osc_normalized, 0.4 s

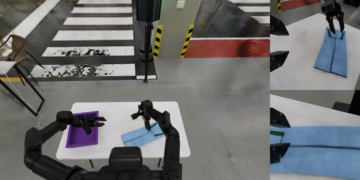R 461 -187 95, -45 -18 -87, 81 32 -49, 35. L 475 199 225, 30 -72 -63, -47 46 -75, 35. Camera -105 -48 1313, 65 -2 -76, -2 -100 0

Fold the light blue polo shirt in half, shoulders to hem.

[0.156, -0.177, 0.072, 0.040, -0.157, 0.446, 0.31, 0.000, 0.000, 0.000, 0.000, 0.000, 0.000, 0.30]
